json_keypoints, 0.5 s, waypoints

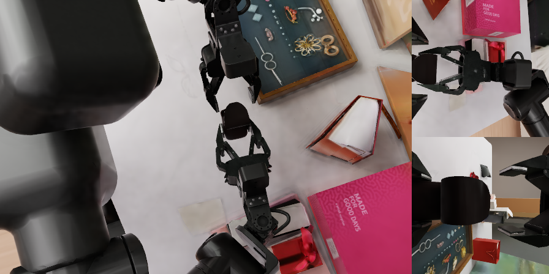R 279 -25 168, 9 97 -24, 100 -9 1, 49. L 280 3 275, -5 -64 -77, -100 7 1, 62. Camera 155 -214 1190, 6 18 -98, 95 -31 0
{"right": {"points": [268.6, -140.9, 197.7, 245.0, -22.0, 167.9, 313.5, -28.1, 168.9]}, "left": {"points": [285.5, 80.1, 366.6, 238.9, 6.1, 274.9, 320.2, 0.5, 274.3]}}

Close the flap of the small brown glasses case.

{"right": {"points": [268.5, -140.9, 197.8, 267.0, -24.0, 168.2, 291.4, -26.1, 168.6]}, "left": {"points": [284.3, 51.5, 330.3, 237.4, -23.0, 238.9, 319.8, -29.2, 239.0]}}
